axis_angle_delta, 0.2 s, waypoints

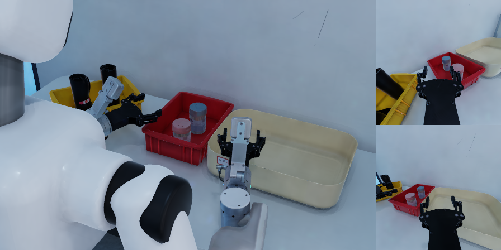R 537 -155 146, 95 32 4, 32 -95 4, 70. L 576 127 131, 92 -38 -1, -37 -91 -20, 70. Camera -394 -482 831, 74 38 -56, 45 -89 0

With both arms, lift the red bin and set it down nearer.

right position: -0.1 0.3 -0.1; rotation: -0.66 0.23 0.72 1.9; gripper: 3.5
left position: 0.2 0.0 0.0; rotation: -0.38 0.81 0.44 1.0; gripper: 3.1
